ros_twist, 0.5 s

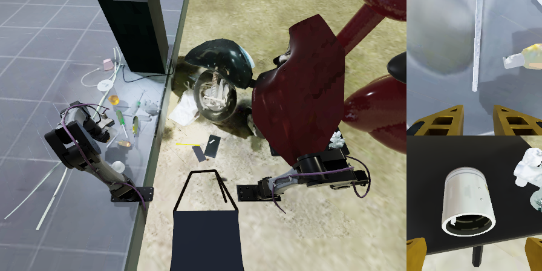R 165 -626 90, 88 -17 -44, -18 -98 3, 78. L 277 492 79, 1 2 -100, -42 -91 -2, 20. Camera -136 -27 896, 46 -1 -89, -2 -100 1

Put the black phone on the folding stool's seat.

right_twist: {linear: {x: 0.000, y: 0.000, z: 0.000}, angular: {x: 0.00, y: 0.00, z: 0.00}}
right_gripper: {position: 0.078}
left_twist: {linear: {x: 0.011, y: -0.147, z: -0.015}, angular: {x: 0.00, y: -0.01, z: 0.04}}
left_gripper: {position: 0.021}
